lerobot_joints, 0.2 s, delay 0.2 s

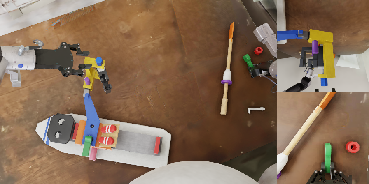R joints -61 68 34 -100 70 38 1, 310 -523 14, 42 -2 -91, 1 -100 3, 11. L joints -97 22 123 -52 96 13 69, 493 2 244, -20 -84 -50, 97 -24 1, 30. Camera 154 5 979, 25 -12 -96, -44 -90 0
{"right_j1.pos": -60.9, "right_j2.pos": 68.5, "right_j3.pos": 34.3, "right_j4.pos": -99.8, "right_j5.pos": 70.1, "right_j6.pos": 38.4, "right_j7.pos": 1.2, "right_grip.pos": 16, "left_j1.pos": -97.2, "left_j2.pos": 21.7, "left_j3.pos": 122.7, "left_j4.pos": -52.2, "left_j5.pos": 95.7, "left_j6.pos": 13.4, "left_j7.pos": 69.5, "left_grip.pos": 43}

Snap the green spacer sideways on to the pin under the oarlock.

{"right_j1.pos": -63.0, "right_j2.pos": 65.7, "right_j3.pos": 41.1, "right_j4.pos": -102.7, "right_j5.pos": 68.8, "right_j6.pos": 42.9, "right_j7.pos": 3.1, "right_grip.pos": 0, "left_j1.pos": -103.6, "left_j2.pos": 28.4, "left_j3.pos": 124.5, "left_j4.pos": -68.2, "left_j5.pos": 95.6, "left_j6.pos": 4.9, "left_j7.pos": 55.0, "left_grip.pos": 54}
